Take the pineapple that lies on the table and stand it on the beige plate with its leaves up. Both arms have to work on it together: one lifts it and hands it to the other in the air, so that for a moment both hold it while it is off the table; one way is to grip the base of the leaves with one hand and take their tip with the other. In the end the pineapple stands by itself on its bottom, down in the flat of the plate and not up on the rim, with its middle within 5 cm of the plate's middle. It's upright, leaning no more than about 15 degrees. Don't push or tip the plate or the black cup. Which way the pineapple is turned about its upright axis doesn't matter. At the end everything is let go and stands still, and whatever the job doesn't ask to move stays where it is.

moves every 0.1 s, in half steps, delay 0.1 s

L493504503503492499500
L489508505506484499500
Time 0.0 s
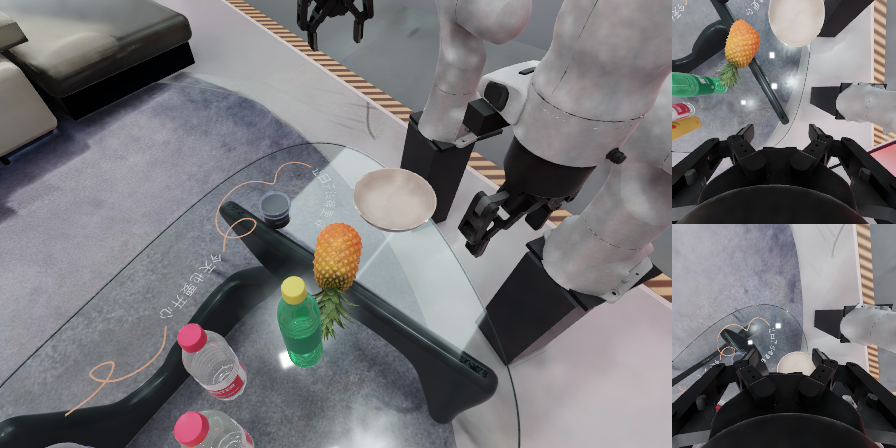C552 R500594436500600499593500537085e611511480 L553596317503600501591497542085e659510365

L479514510510470500500
L469520513514460500500
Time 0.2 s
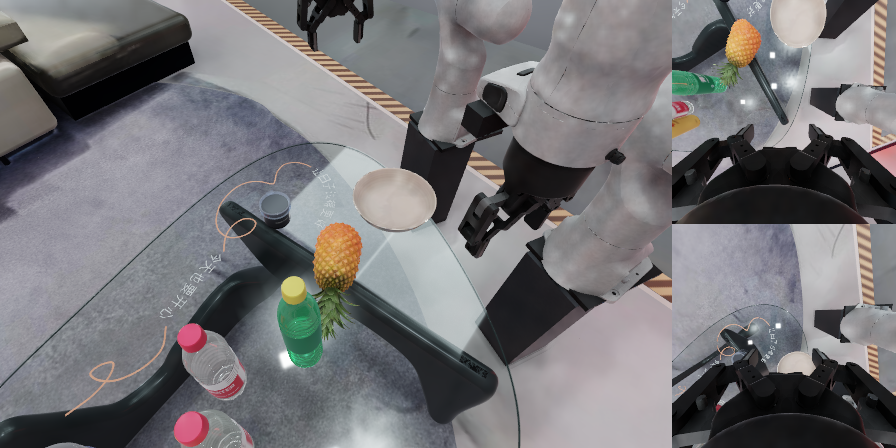C552 R500594436500600499593500537085e611511480 L552597318503600502589497545085e658510365

L462524513517452500500
L458526512518446498500
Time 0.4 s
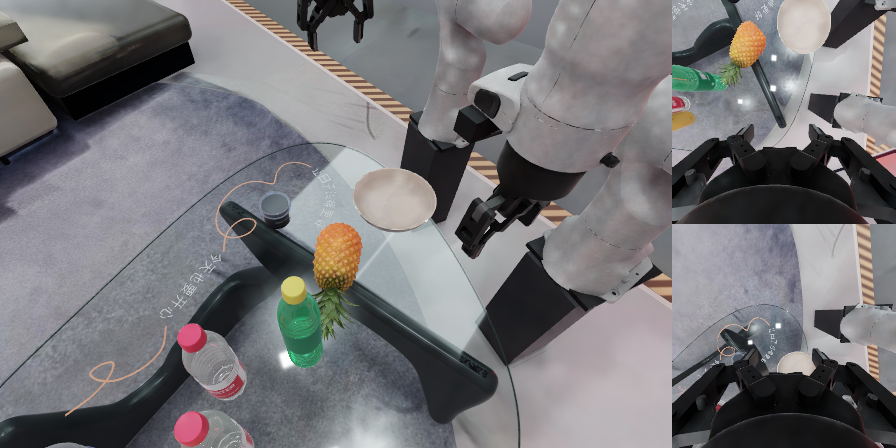C552 R500594436500600499593500537085e611511480 L551598319503600505584495553085e656509364

L456528511518444498500
L455528513517444497500
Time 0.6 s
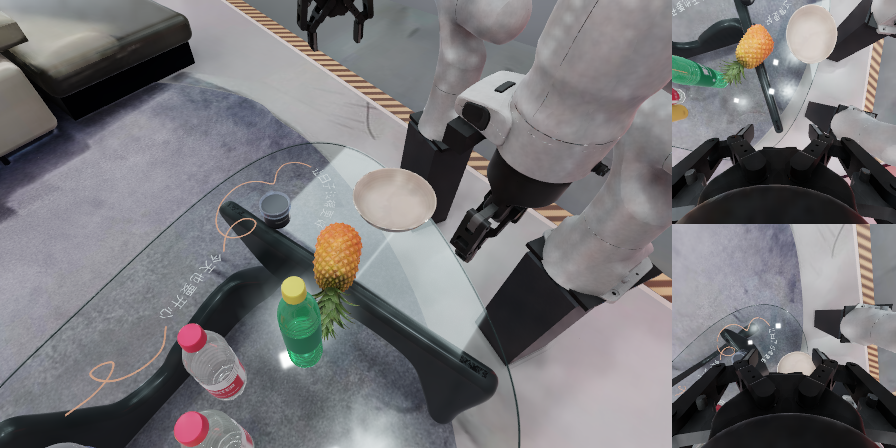C552 R500594436500600499593500537085e611511480 L549599320502599510577492563085e653507363

L454528514517444497500
L454526514517442497500
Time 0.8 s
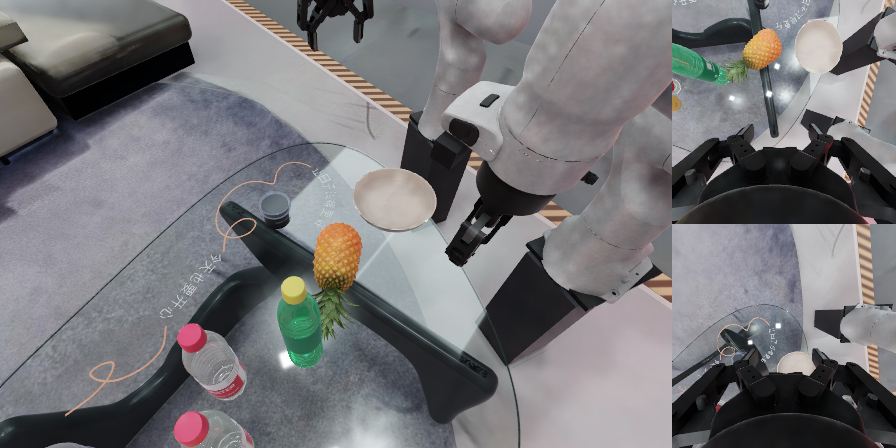C552 R500594436500600499593500537085e611511480 L546601321501599515568488573085e650506362

L454526514518442498500
L455526513518442498500
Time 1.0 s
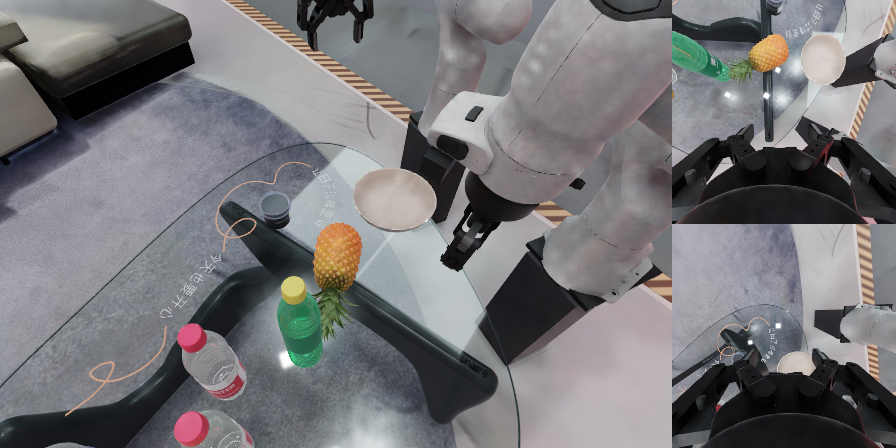C552 R500594436500600499593500537085e611511480 L543603323499598519557485581085e646505361

L455526513518444498500
L455526513517444497500
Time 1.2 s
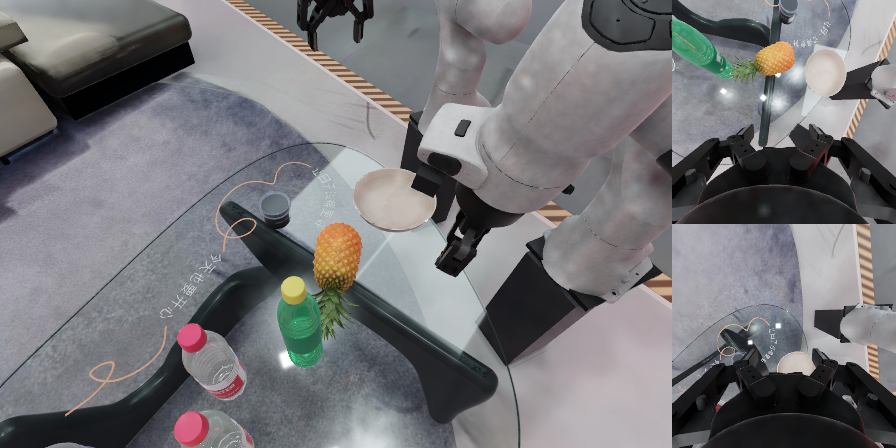C552 R500594436500600499593500537085e611511480 L540605324497597524545480587085e644504360

L455526513517444497500
L455528513517442497500
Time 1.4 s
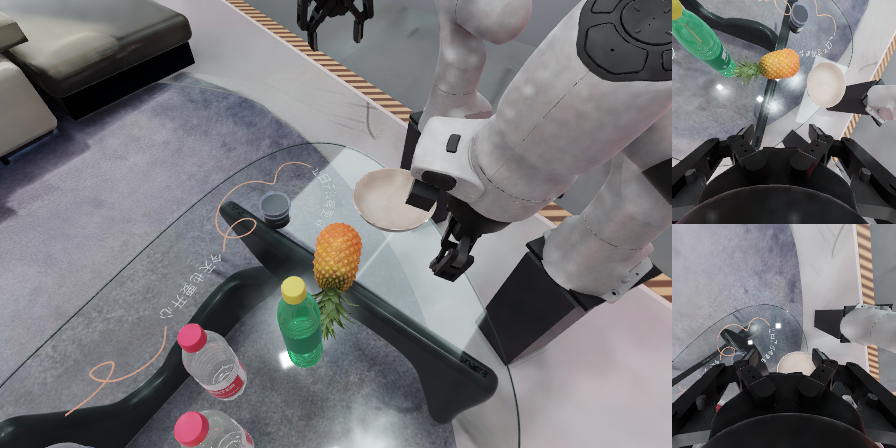C552 R500594436500600499593500537085e611511480 L537607325494596527533476591085e641504359

L457528514517442497500
L458528512516442499500
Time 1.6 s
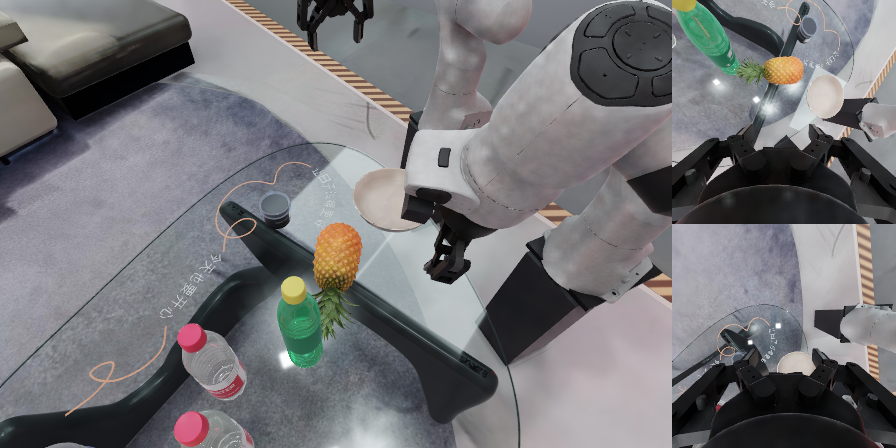C552 R500594436500600499593500537085e611511480 L534608326491595530520472594085e639503358

L459530513516442499500
L462532513517442500500
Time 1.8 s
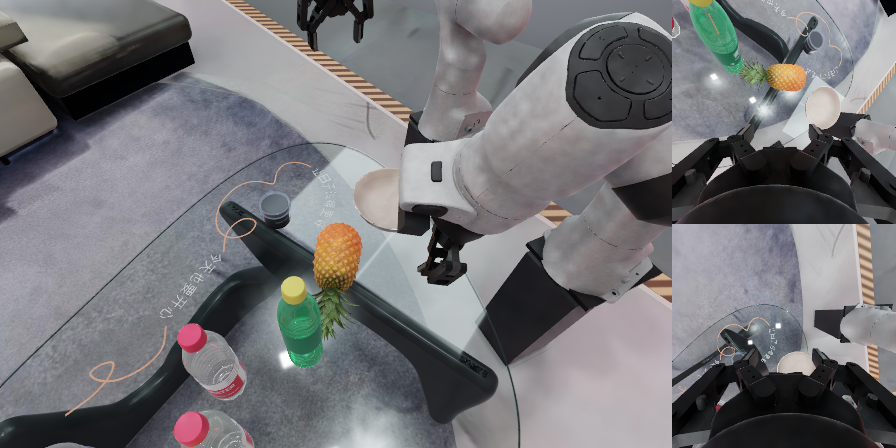C552 R500594436500600499593500537085e611511480 L531610327487594533507468594085e637503357

L465534515518442498500
L468536515517442497500
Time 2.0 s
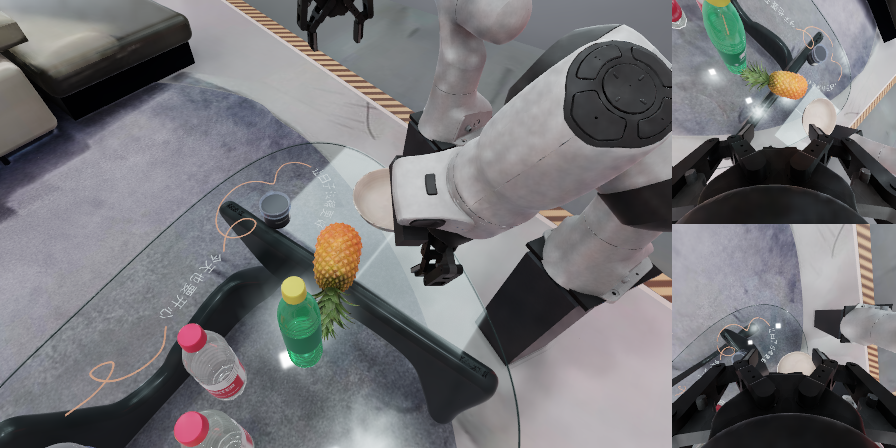C552 R500594436500600499593500537085e611511480 L527611328482592535494463593085e635502356

L468536515517444497500
L468536515517444497500
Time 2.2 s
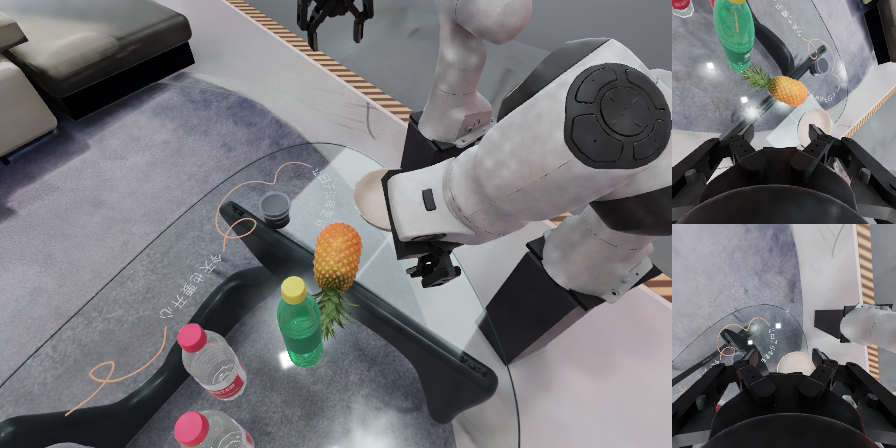C552 R500594436500600499593500537085e611511480 L525613329478590536481459589085e633502356

L470536516517444497500
L470536516517442497500
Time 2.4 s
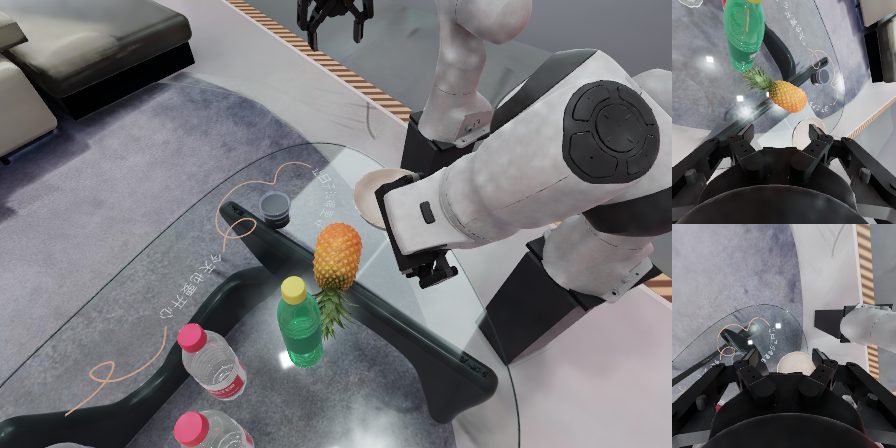C552 R500594436500600499593500537085e611511480 L522615330473589537469455584085e631502355

L470536519517442497500
L469538520517442497500
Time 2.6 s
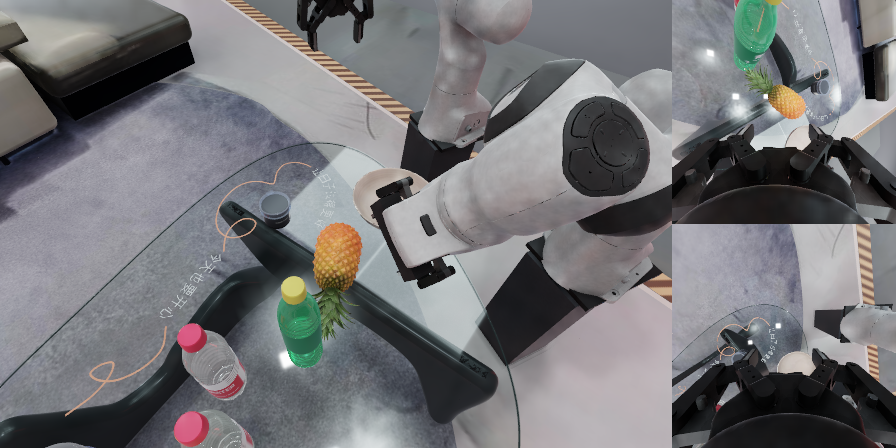C552 R500594436500600499593500537085e611511480 L519617330468587537457452577085e629502355

L472538520517444497500
L472538520515444496500
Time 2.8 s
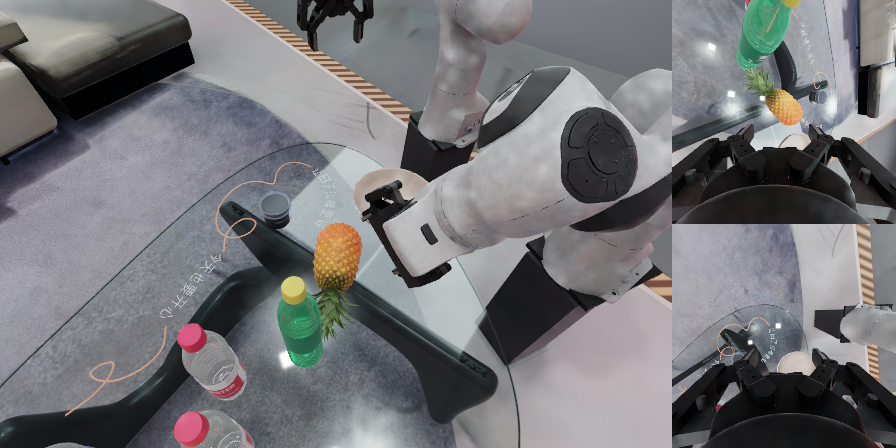C552 R500594436500600499593500537085e611511480 L517619331463586536447449568085e627502354

L474538516515446496500
L474538516515446496500
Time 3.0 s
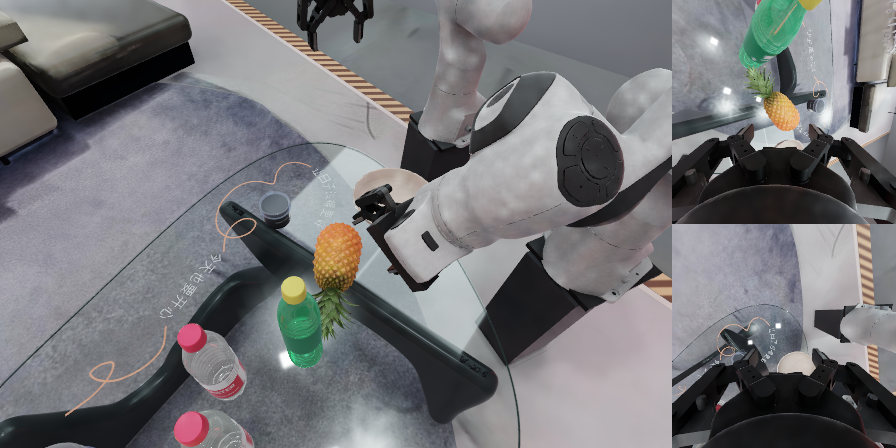C552 R500594436500600499593500537085e611511480 L514621332459584535438446558085e625502353

L478536514515450496500
L481536514513452495500
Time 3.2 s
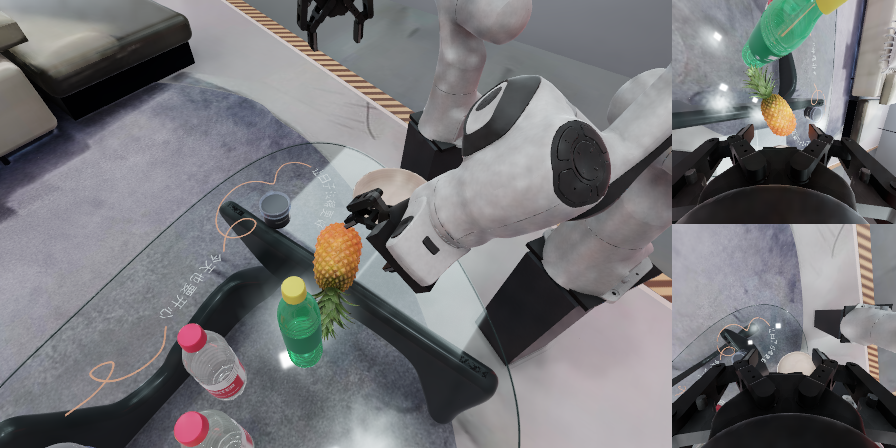C552 R500594436500600499593500537085e611511480 L512623333455583533431444547085e623502353

L482532512512456496500
L483530510512460496500
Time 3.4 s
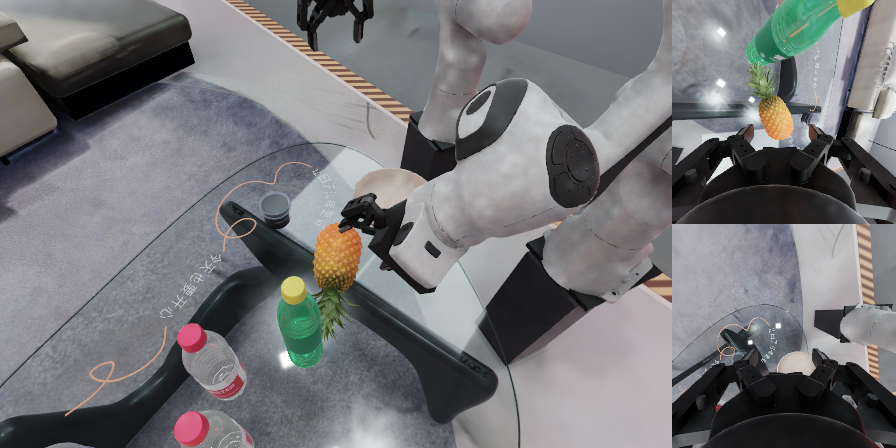C552 R500594436500600499593500537085e611511480 L510625334452582531426443537085e620502352

L487522508507472497500
L487518505507474497500
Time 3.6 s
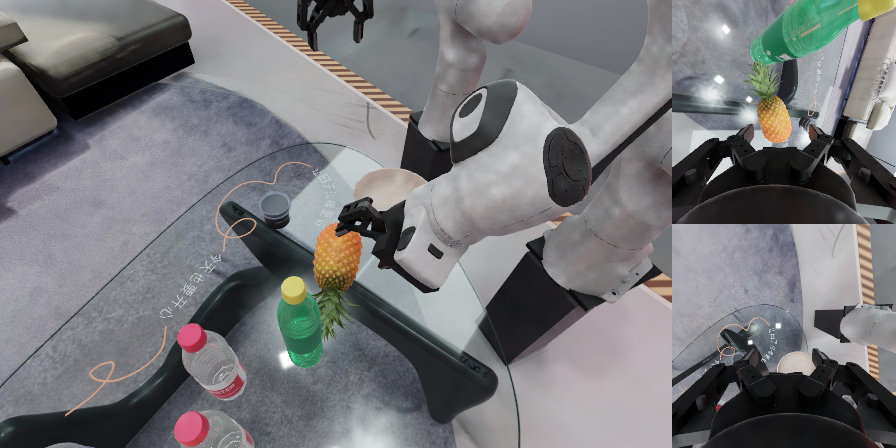C552 R500594436500600499593500537085e611511480 L509627335450582529423443528085e619502352

L484516506507474497500
L485512504506480499500
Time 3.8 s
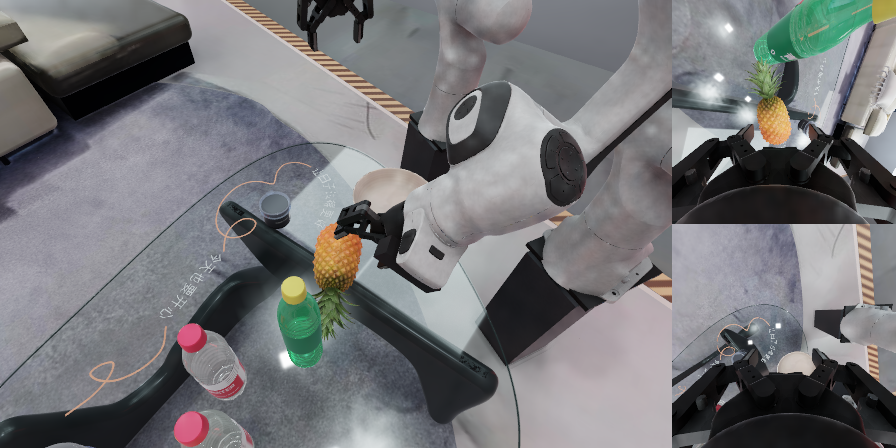C552 R500594436500600499593500537085e611511480 L509628335449581527421443523085e617502352

L487514505504480498500
L487514505504480498500
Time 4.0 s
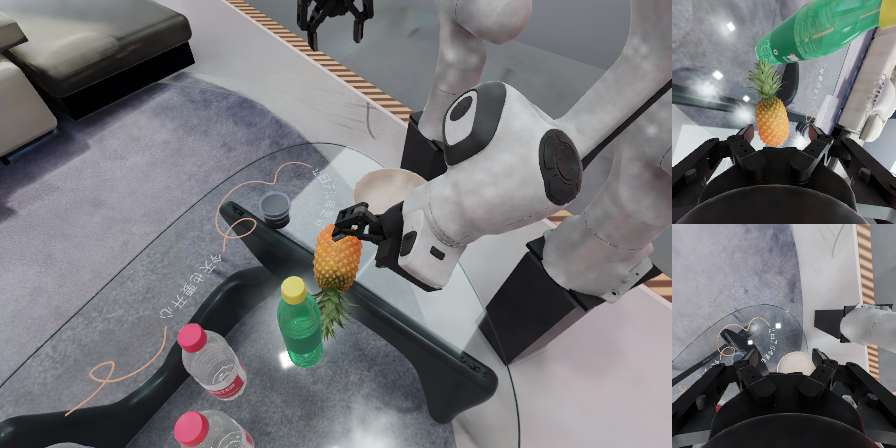C552 R500594436500600499593500537085e611511480 L508629335447581526420442518085e616503352

L487516505504480498500
L485518507504482498500
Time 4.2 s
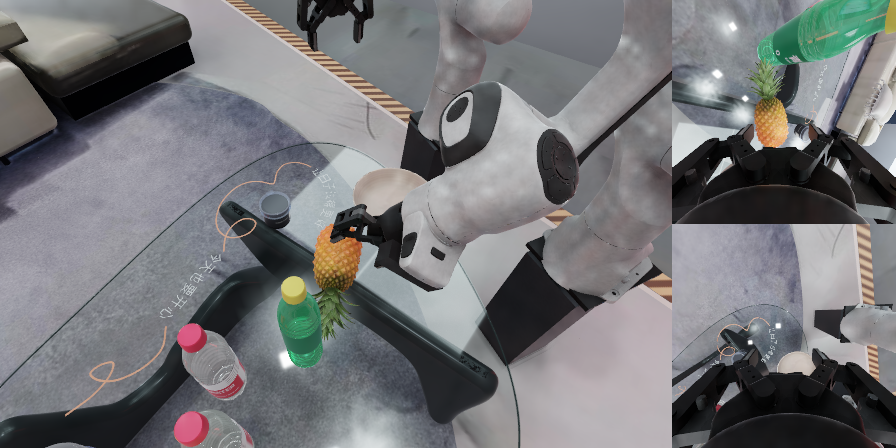C552 R500594436500600499593500537085e611511480 L507630335447581525420442514085e615503351

L488514507503488499500
L489512505501492498500
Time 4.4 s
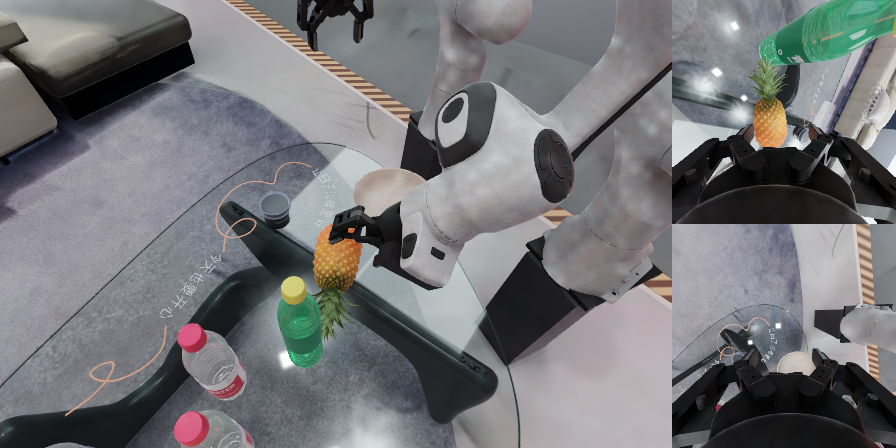C552 R500594436500600499593500537085e611511480 L507631336446581524419442510085e614503351

L493508503
L494504501
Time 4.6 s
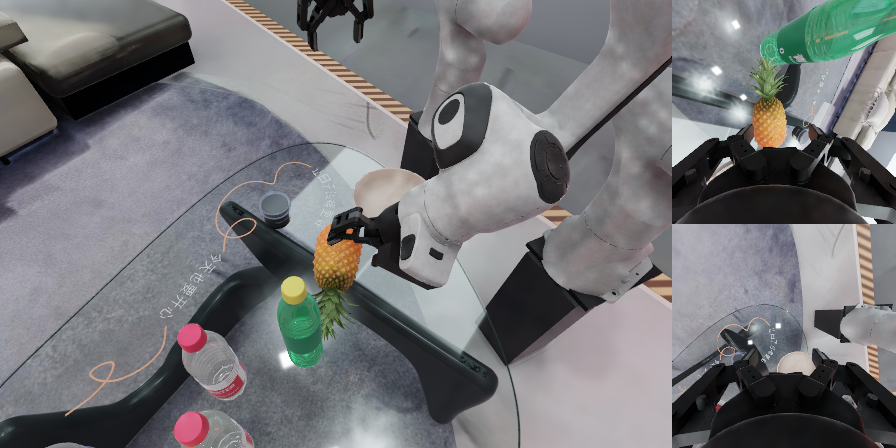C552 R500594436500600499593500537085e611511480 L506631336446581524419443509085e613503351

L496504502
L498504503
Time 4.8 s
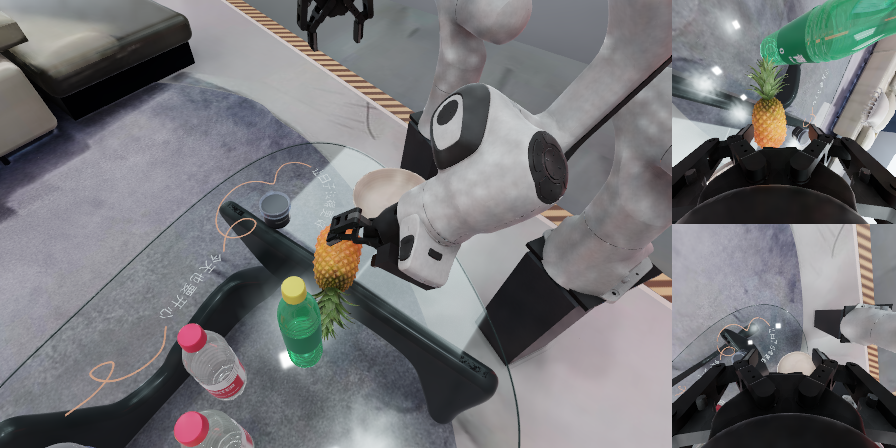C552 R500594436500600499593500537085e611511480 L506631336446581524419443508085e612503351

L498504503
hold
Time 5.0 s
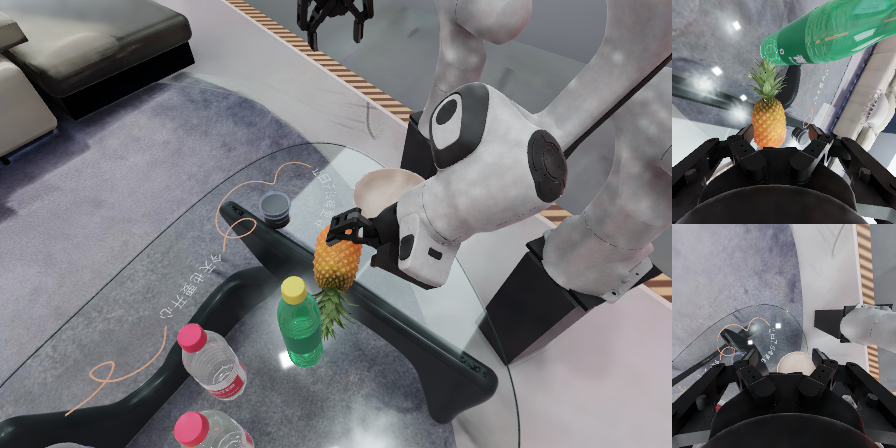C552 R500594436500600499593500537085e611511480 L506632336446581523418443508085e612503351

hold
hold
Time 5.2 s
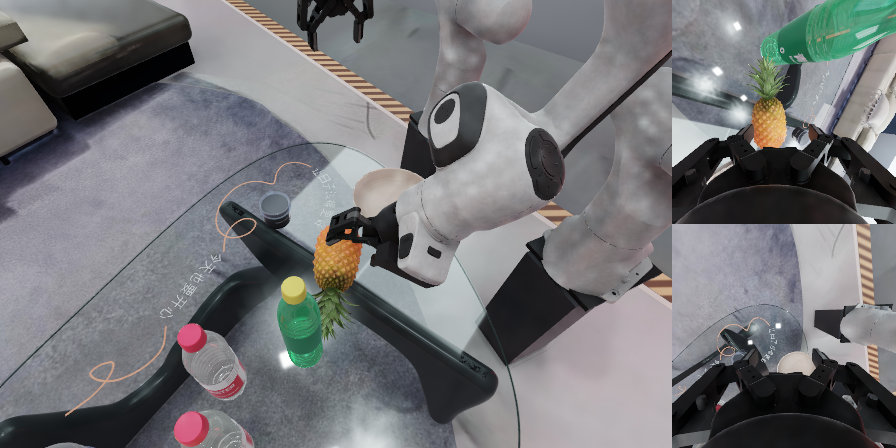C552 R500594436500600499593500537085e611511480 L506632336446581523418443508085e612503351

hold
hold
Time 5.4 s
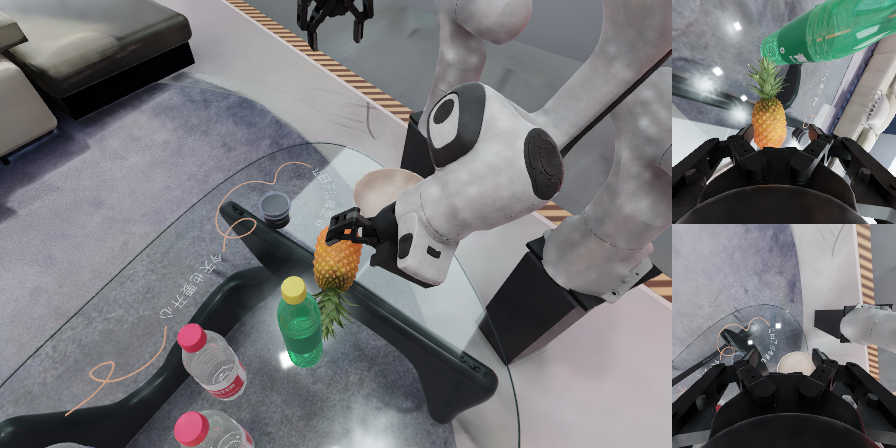C552 R500594436500600499593500537085e611511480 L506632336446581523418443508085e611503351

hold
L500514486494498501469
L499532473490494500469
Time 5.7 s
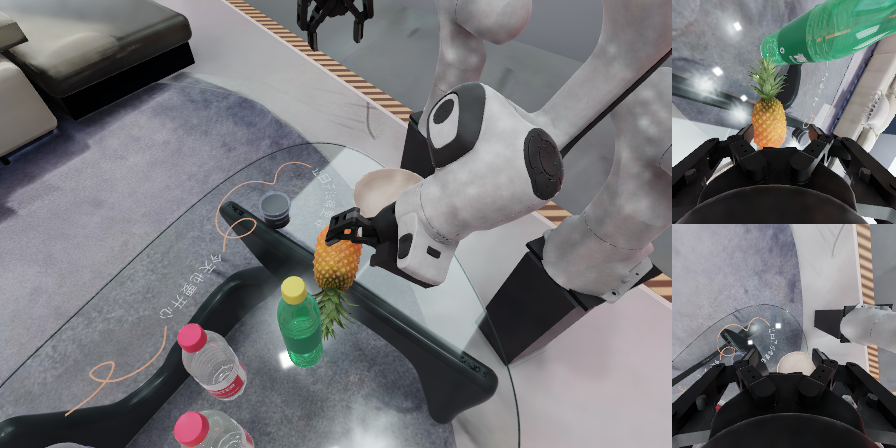C552 R500594436500600499593500537085e611511480 L505632336446581522418443508084e611503351

L497556459484490501472
L494576452480488501481
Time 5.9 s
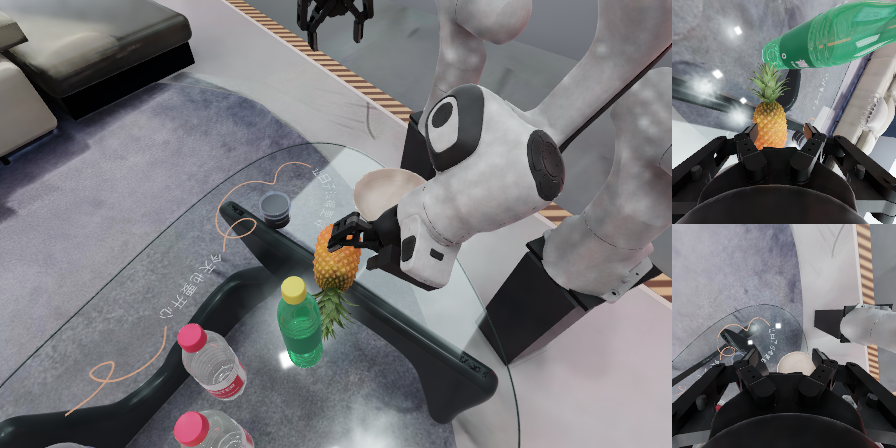C552 R500594436500600499593500537085e611511480 L506634333444581517419442507063e608504350

L491568460483492500491
L478576465484494499500
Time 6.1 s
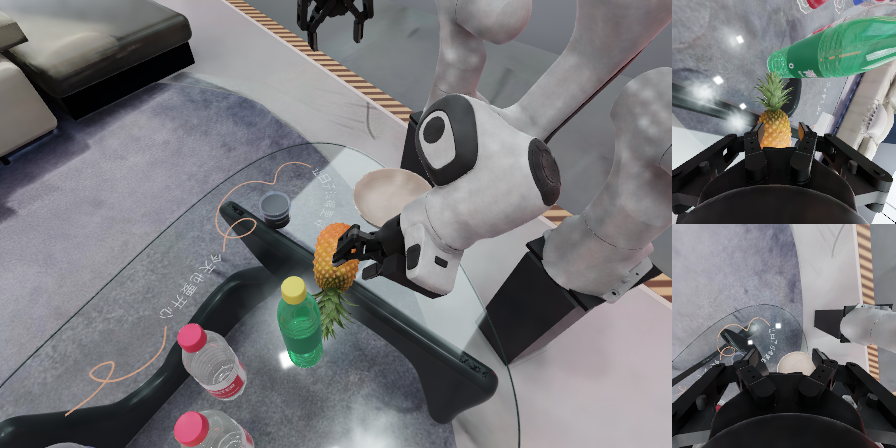C552 R500594436500600499593500537085e611511480 L506638331443581513419442507054e605505349

L467572467486494500500
L463566465487494501500
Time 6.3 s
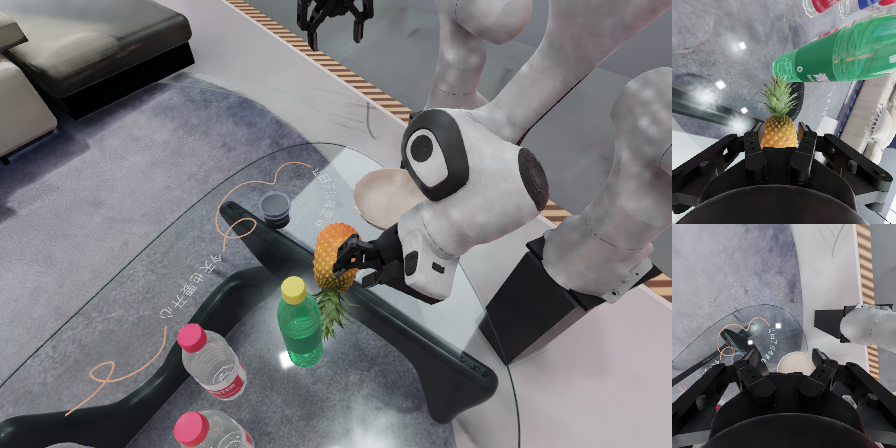C552 R500594436500600499593500537085e611511480 L506643330443582509418443507054e599507347

L460560470490496500500
L461552476493498500500
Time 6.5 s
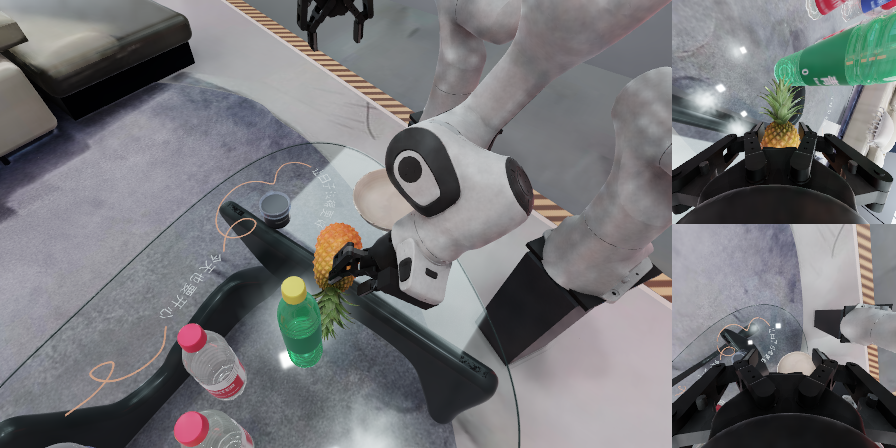C552 R500594436500600499593500537085e611511480 L504648329443582506418443507054e593509345

L465542481
L467534485
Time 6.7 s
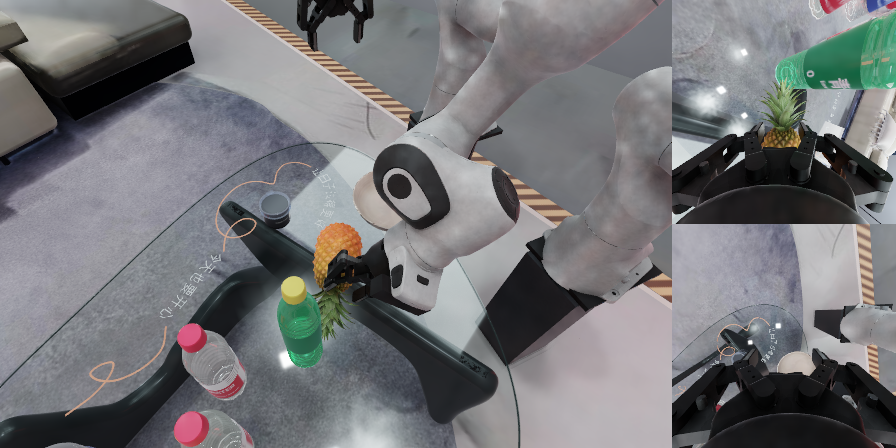C552 R500594436500600499593500537085e611511480 L502652328443582505418443507054e588512344

L473526486
L476520486
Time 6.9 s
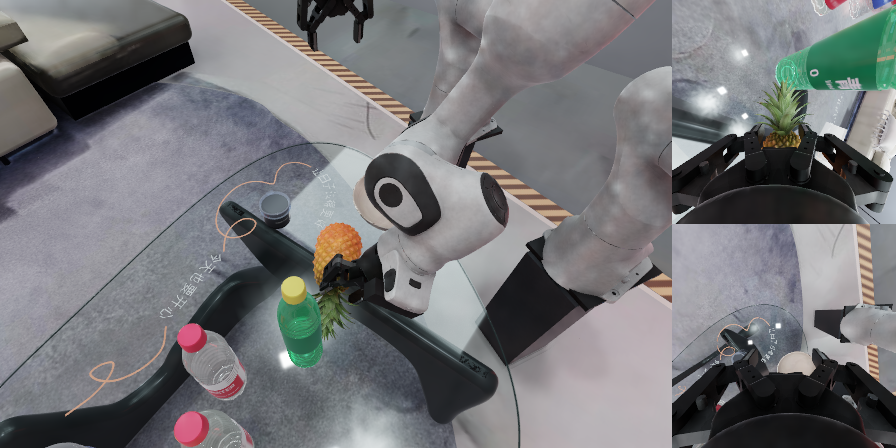C552 R500594436500600499593500537085e611511480 L500655328444583504418444507054e585514343

L479516485
L481510485
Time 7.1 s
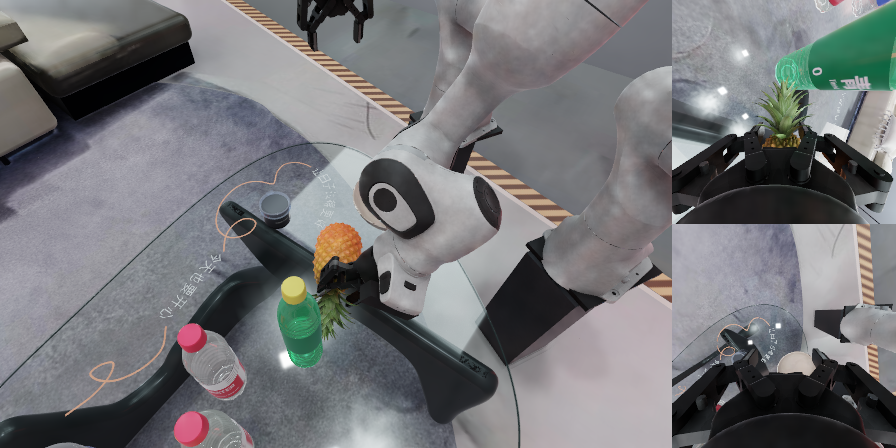C552 R500594436500600499593500537085e611511480 L499657328444583504418444507054e583515343

L483508486
L483506486
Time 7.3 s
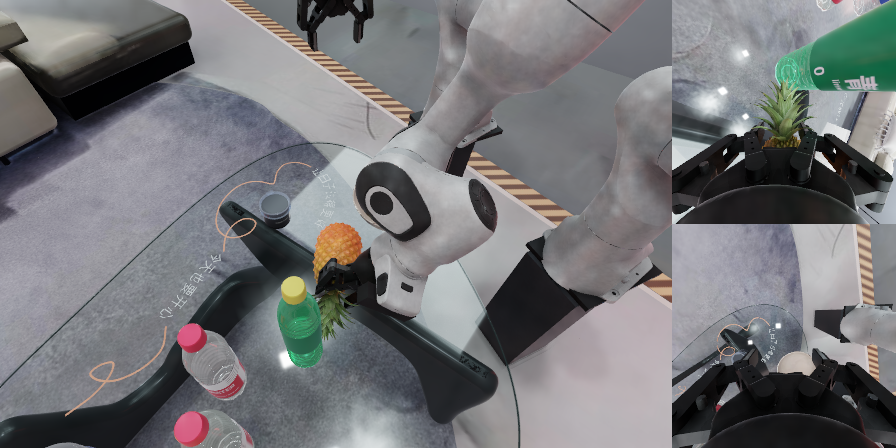C552 R500594436500600499593500537085e611511480 L498658328444583504417444507054e582516343

L485506487
L485504487
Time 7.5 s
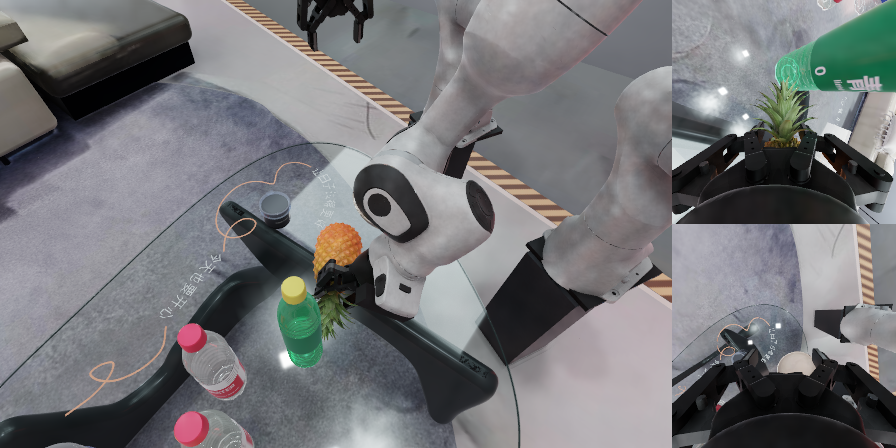C552 R500594436500600499593500537085e611511480 L498658328444583504417444507054e581516343

L487502487
L487500487
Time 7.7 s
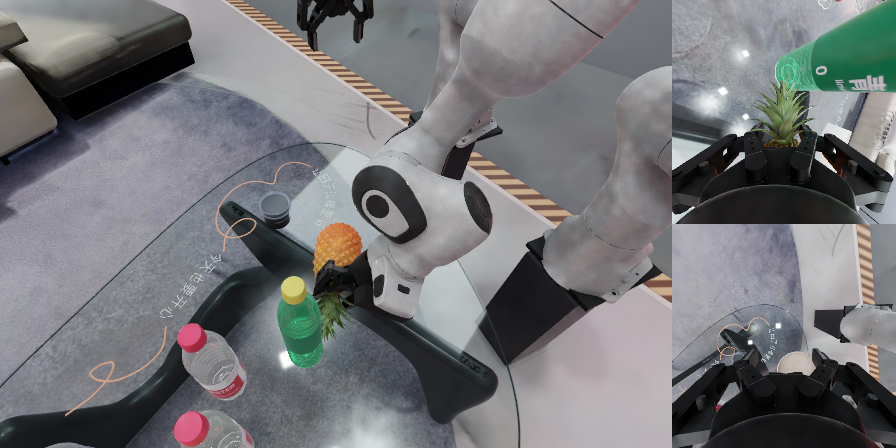C552 R500594436500600499593500537085e611511480 L498659328444583504417444507054e581516343

L489498488499502504460
L489498488499502504460
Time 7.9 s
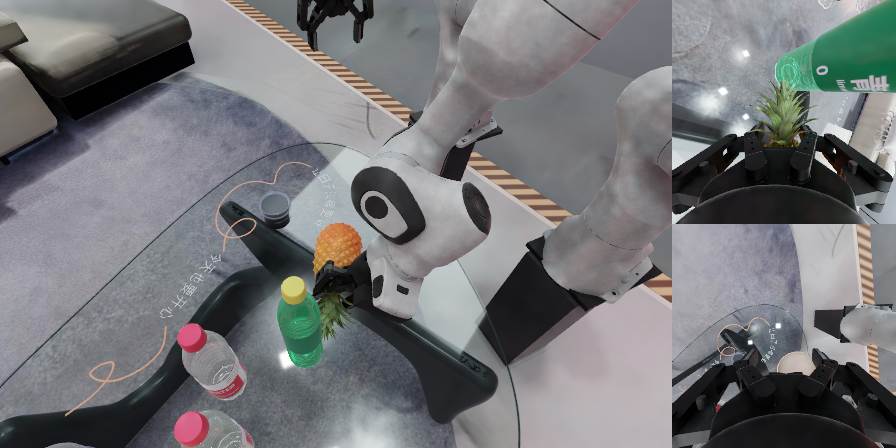C552 R500594436500600499593500537085e611511480 L497659327444583504417444507053e580517343

L491498489499502504460
L495498494499502504460
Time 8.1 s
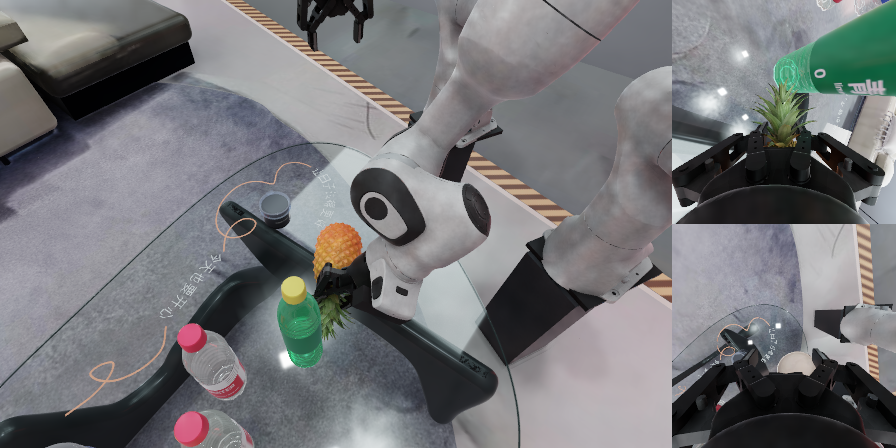C552 R500594436500600499593500537085e611511480 L497659327444583504418444507037e580517343

L497500498499502502467
L499500502500500500477
